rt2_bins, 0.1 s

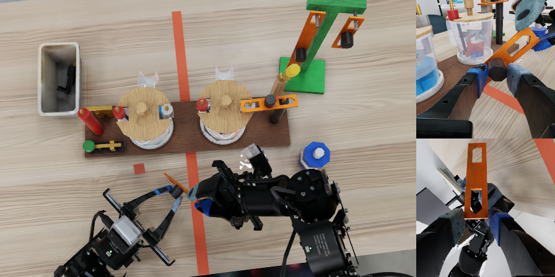R 212 -8 107, 17 84 -52, -57 -34 -74, 21. L 227 33 75, 57 -82 8, -81 -58 -6, 18. Camera 132 -15 817, 24 -4 -97, -15 -99 0

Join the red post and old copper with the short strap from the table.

0 128 128 128 128 128 128 255 128 128 128 129 127 128 255
